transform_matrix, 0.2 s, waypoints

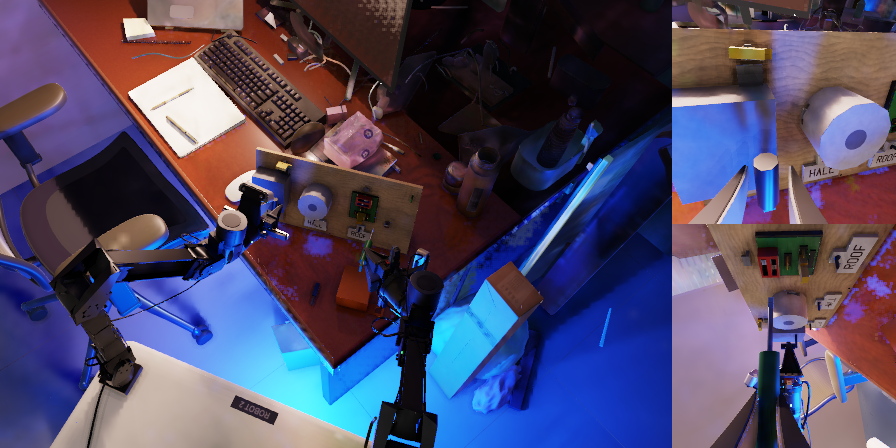R 384 -123 184, 57 79 -22, -34 -1 -94, 15. L 448 128 133, 93 -15 -32, -13 -99 8, 29. Camera -153 -269 1244, 47 19 -86, 37 -93 0
right matrix: 0.747 -0.337 0.573 0.384 -0.612 -0.012 0.791 -0.123 -0.259 -0.941 -0.216 0.184; gripper: 0.015
left matrix: 0.332 -0.131 0.934 0.448 0.035 -0.988 -0.151 0.128 0.943 0.083 -0.323 0.133; gripper: 0.029

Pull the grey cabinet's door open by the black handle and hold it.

right matrix: 0.746 -0.336 0.574 0.384 -0.613 -0.011 0.790 -0.123 -0.259 -0.942 -0.214 0.184; gripper: 0.000
left matrix: 0.320 -0.141 0.937 0.450 0.036 -0.986 -0.161 0.125 0.947 0.086 -0.311 0.135
